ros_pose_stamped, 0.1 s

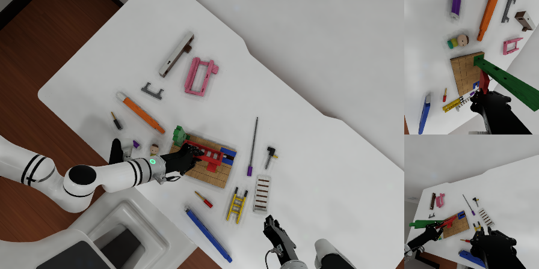R 342 -232 165, 32 37 -87, 7 -93 -37, 17. L 339 16 98, 61 -35 -71, 79 35 50, 14. Camera 319 -14 843, 9 9 -99, 68 -73 0
right_pose: {position: {x: 0.3421, y: -0.2316, z: 0.1647}, orientation: {x: -0.968, y: -0.003, z: -0.167, w: 0.189}}
right_gripper: {position: 0.0168}
left_pose: {position: {x: 0.3388, y: 0.0158, z: 0.0982}, orientation: {x: 0.570, y: 0.728, z: 0.051, w: 0.377}}
left_gripper: {position: 0.0139}

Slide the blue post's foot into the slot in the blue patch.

right_pose: {position: {x: 0.3420, y: -0.2316, z: 0.1647}, orientation: {x: -0.968, y: -0.003, z: -0.167, w: 0.190}}
right_gripper: {position: 0.0170}
left_pose: {position: {x: 0.3376, y: 0.0176, z: 0.0981}, orientation: {x: 0.571, y: 0.728, z: 0.052, w: 0.376}}
left_gripper: {position: 0.0000}
